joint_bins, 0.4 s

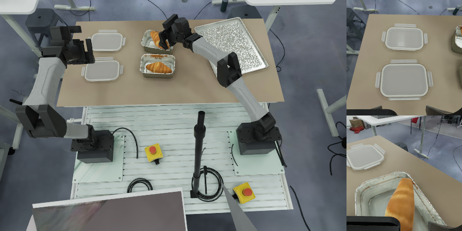R joints 34 163 149 -11 -13 -5, 578 33 55, 61 68 -41, 74 -67 -2, 74. L joints -1 74 70 -42 0 -1, 335 397 210, 70 -2 -71, -2 -100 1, 74. Camera -301 15 979, 40 -1 -92, -5 -100 -1

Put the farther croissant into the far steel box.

128 123 127 127 127 129 255 128 128 128 128 128 128 255
